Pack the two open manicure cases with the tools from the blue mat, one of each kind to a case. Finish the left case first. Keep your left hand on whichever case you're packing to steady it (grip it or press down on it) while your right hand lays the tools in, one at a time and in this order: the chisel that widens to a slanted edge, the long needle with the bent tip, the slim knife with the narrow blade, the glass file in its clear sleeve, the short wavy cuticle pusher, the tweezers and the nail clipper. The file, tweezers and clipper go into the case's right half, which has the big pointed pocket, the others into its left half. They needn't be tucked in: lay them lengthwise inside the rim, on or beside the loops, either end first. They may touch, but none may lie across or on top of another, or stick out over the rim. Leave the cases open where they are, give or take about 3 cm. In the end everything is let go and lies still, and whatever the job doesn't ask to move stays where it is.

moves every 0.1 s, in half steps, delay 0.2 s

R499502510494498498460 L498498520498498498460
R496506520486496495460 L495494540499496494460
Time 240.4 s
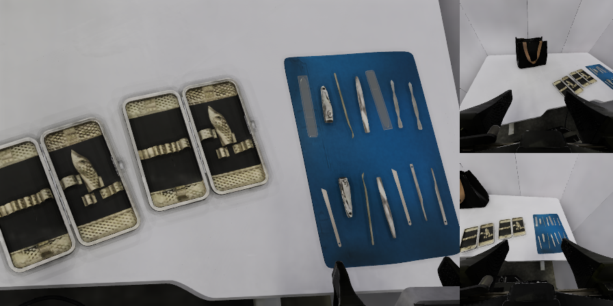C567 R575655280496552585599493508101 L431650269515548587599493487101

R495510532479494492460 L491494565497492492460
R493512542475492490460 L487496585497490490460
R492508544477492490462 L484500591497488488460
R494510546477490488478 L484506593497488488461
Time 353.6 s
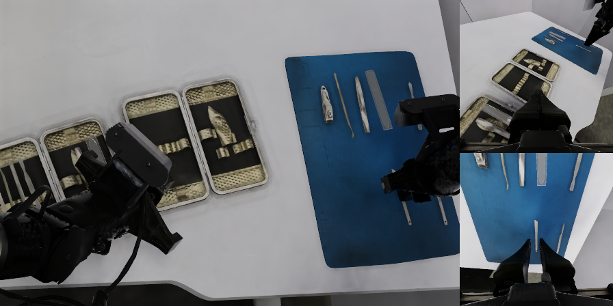C567 R608707316500600500597500524017 L527702312559564550571489431000

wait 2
R500514502 L500516498
R502528502 L501532494500502500500
R502538502 L501542494
R500540498 L501548494
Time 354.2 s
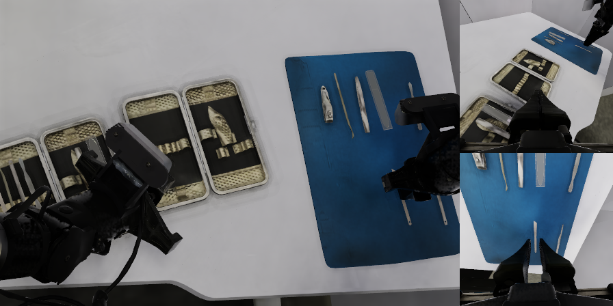C567 R608708317500600501597500524017 L527702312559563550571488430000

R497530494 L500542496
R495516490 L500534498
R495508490 L498528500
R495508490 L498526500
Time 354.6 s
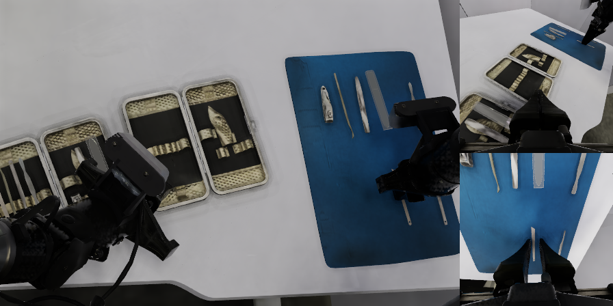C567 R609712318501600502597499524017 L527708311560563550570489430000

R495508490 L498524500
R495508492 L496524500
R495508492 L496524500
R497508492 L496524500
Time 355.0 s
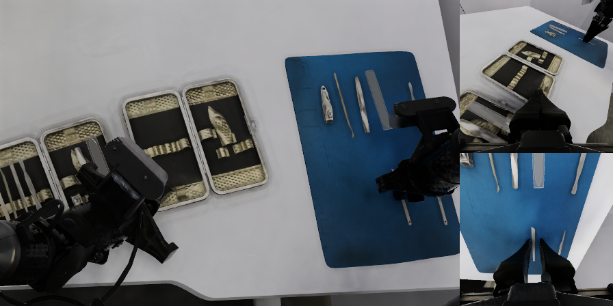C567 R609712318501600502597499524017 L527710311560563550570488430000

R497508492498500502483 L494522499
R497508492498500502483 L494522498496500506500
R499508492498500500495 L492522497496500506500
R501508494 L492522497496500506500
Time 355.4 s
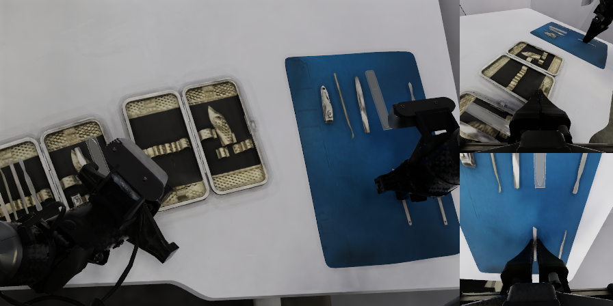C567 R608712318500600502597499524005 L528710311561562550570488430000

R501494494 L492522497496500506500
R501482494 L494522498496500506500
R493468493 L494520498496500506500
R486452495 L492518497496500506500
R458448500 L492518497496500506500
R435452507500498500496 L492518497496500504500
R423458510 L492516497
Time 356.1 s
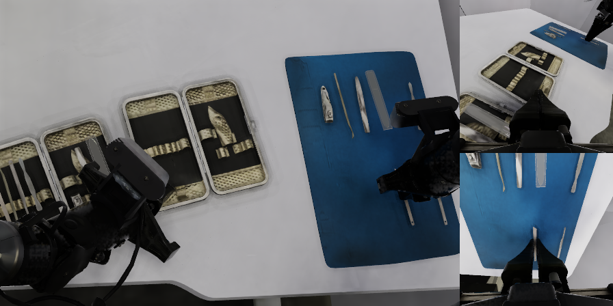C567 R607709317500600502597499524004 L528711312561561550570488430000

R415470507498498502496 L492514495
R411480505 L492516495
R411488505498498502496 L492514495
R411490505 L494512496
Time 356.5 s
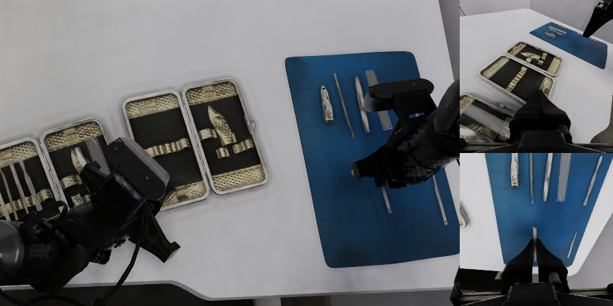C567 R595704319500600502597499525004 L528711312561561550570489429000

R411490507498498500496 L494512496
R413488509 L494514496
R413488507 L494512496
R413488509500498500496 L494512496
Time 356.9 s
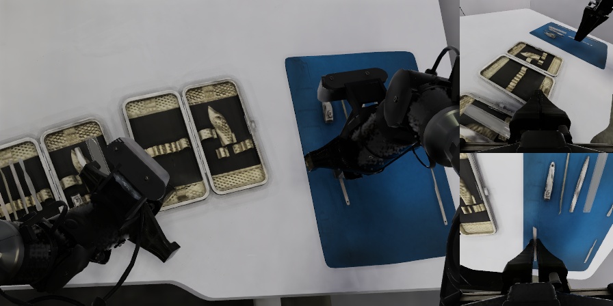C567 R581704321499600501596500527004 L528711312561561550570488429000

R413488513 L494514496
R413488513 L494512496
R411490513500498498496 L494512496
R413490513 L494512496
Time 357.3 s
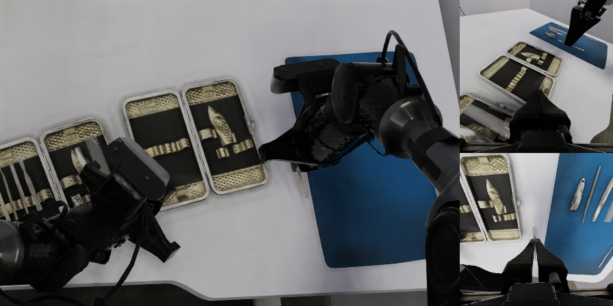C567 R566704322499600502596500528004 L528711312561561550570488429000

R413490513 L494514496
R413488511498498500496 L494514496
R413488511 L494512496
R413490511 L494512496
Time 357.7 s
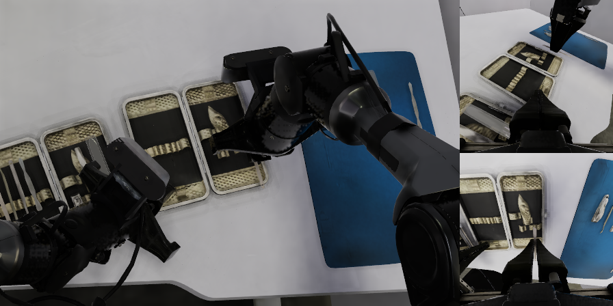C567 R552704324500600502596500530004 L528711312561561550570488429000

R411490511 L494514496
R411492509500500500496 L492514497
R419494507 L492514495
R431496506 L494512496
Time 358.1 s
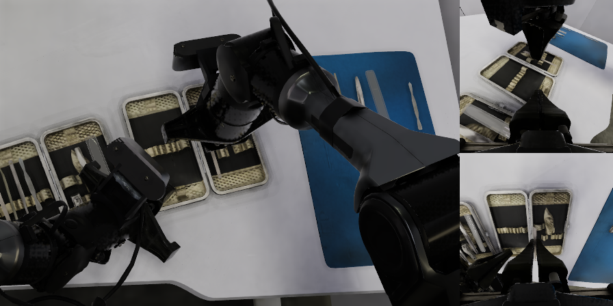C567 R538704326500600501595500531004 L528711312561561550570488429000

R443496505498498500496 L494512496
R453496504 L494512496
R462494503 L494514496
R468492501 L492514495
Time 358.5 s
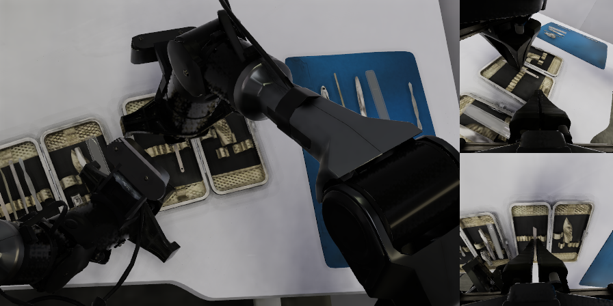C567 R527705327499600501595500532004 L528711312561561550570488429000

R472492500 L492512497
R476494500 L494512498
R478496498 L494514496
R480498500 L494514496
